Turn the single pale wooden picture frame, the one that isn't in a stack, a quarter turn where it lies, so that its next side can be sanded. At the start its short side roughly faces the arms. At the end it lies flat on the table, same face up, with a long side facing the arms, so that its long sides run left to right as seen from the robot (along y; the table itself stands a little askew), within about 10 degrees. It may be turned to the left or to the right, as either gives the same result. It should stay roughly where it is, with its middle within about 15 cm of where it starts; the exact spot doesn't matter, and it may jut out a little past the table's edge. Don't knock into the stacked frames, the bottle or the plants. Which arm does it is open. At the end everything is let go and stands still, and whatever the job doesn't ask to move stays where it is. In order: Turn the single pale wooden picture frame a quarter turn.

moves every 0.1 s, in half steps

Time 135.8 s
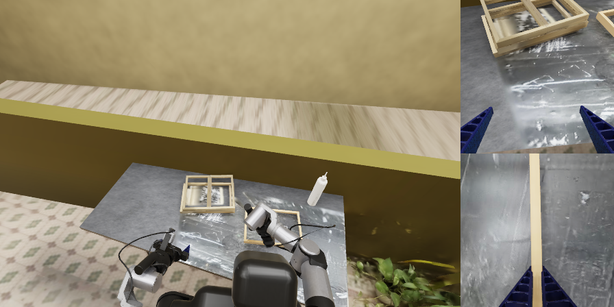C545 R568808382546589495491500400012e578731336 L448778372529557577593501464104e417753257

R502510500e501486506
R502512500e501484506
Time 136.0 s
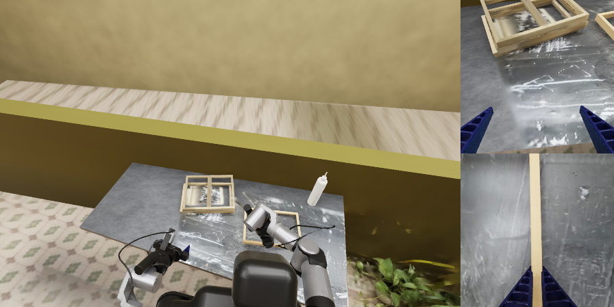C545 R567809382545589495491499400012e578730337 L448778372529557577593501464104e417753257

R509508505
R504508501
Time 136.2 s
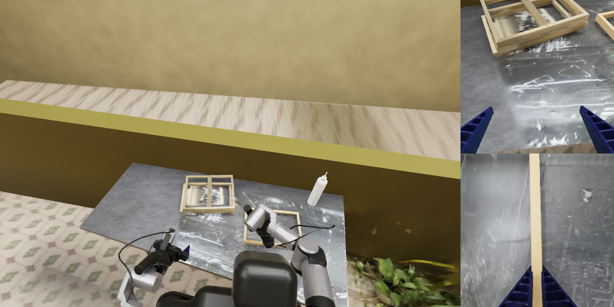C545 R568810382546589495491500400012e578729337 L448778372529557577593501464104e417753257

R502510500
R502512500
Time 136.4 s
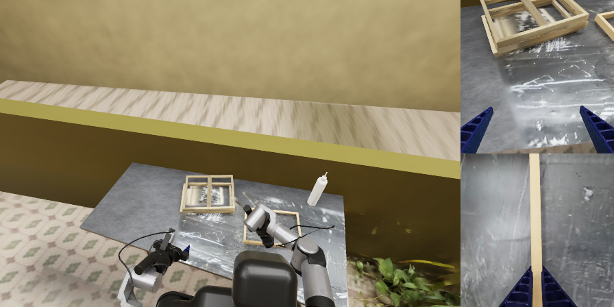C545 R567810382546589496491500400012e577729337 L448778372529557577593501464104e417753257

R504512499e499490504
R504510499e499488504
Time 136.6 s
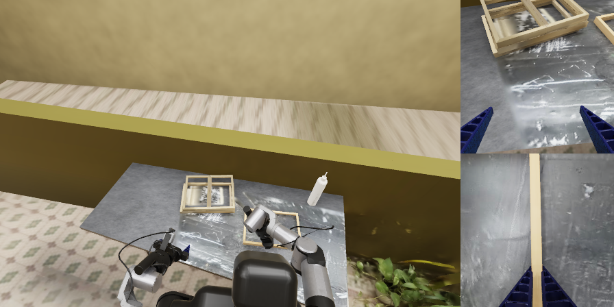C545 R567812382545589495491499400012e577729337 L448778372529557577593501464104e417753257

R506502503
R504500501
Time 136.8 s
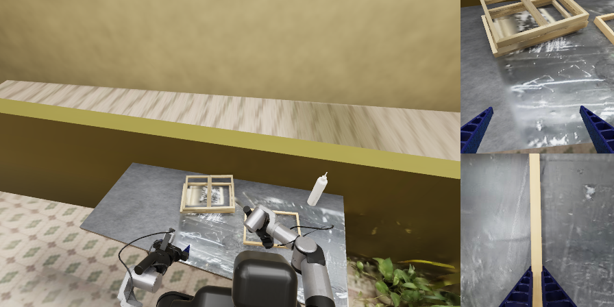C545 R567812382546589495491500400012e577728337 L448778372529557577593501464104e417753257

R504500501
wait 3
R502500500500500500524
